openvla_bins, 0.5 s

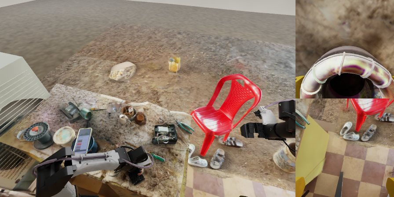R 503 158 627, 2 29 96, 100 4 -3, 94. L -65 404 759, 19 61 77, 46 64 -62, 94. Camera 851, 2 -70 -71

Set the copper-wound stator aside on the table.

128 128 128 128 128 128 255 128 128 127 128 129 128 114
